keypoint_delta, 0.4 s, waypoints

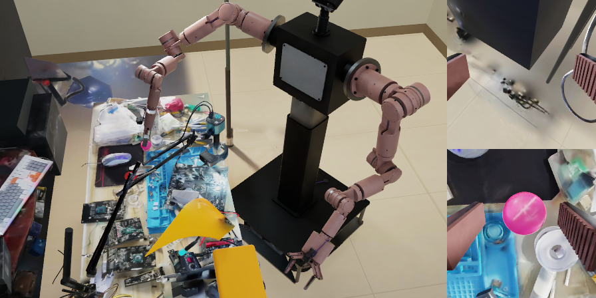R -354 1448 1570, -26 96 -2, -6 1 100, 64. L 255 1519 899, -54 67 -51, -69 -1 72, 81. Base. Camera 1512, 0 69 72, 100 0 0

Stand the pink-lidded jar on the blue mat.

R501527500500500496500500505 L500500500500500500500500500 B500500500
